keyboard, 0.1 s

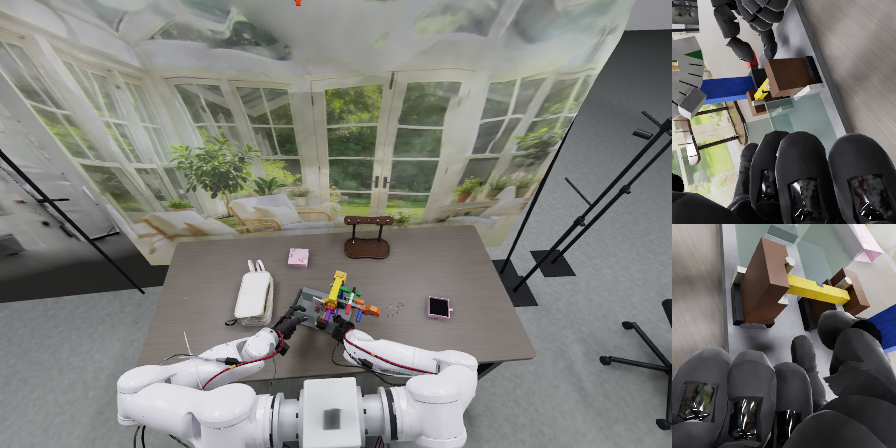R -15 1204 511, -52 3 85, -4 -100 1, 17, tips -13 -138 204, -3 -154 195, -10 -118 108, 4 -116 106, 15 -113 97. L -128 1127 466, 98 3 22, -18 70 69, 73, tips -47 115 200, -28 198 196, -8 128 111, 4 125 96, 20 119 86. Camera 1268, -1 76 65, 100 1 0

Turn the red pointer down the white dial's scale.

R> a1 z3 L> z2
